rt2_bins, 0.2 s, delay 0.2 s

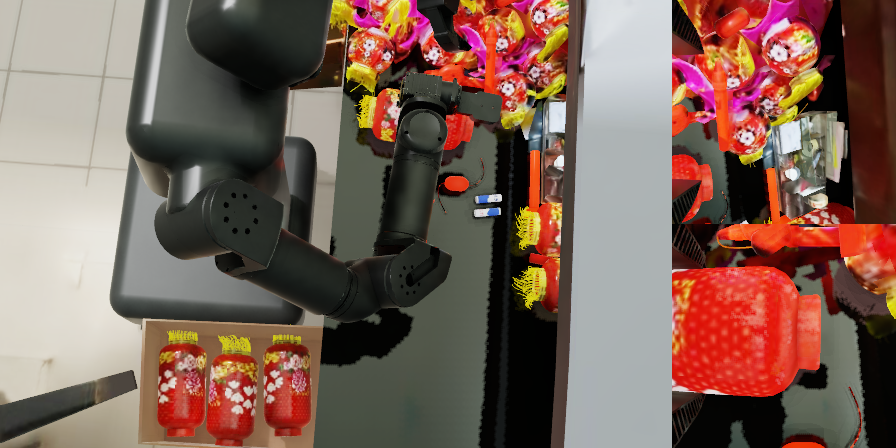R 303 125 55, 1 20 -98, -8 -98 -20, 88. L 375 235 222, 61 -10 -79, -14 -99 1, 94. Camera 186 -484 1554, -2 25 -97, 100 8 0

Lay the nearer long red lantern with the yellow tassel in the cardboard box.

0 128 125 136 127 128 128 90 128 128 128 128 128 128 0
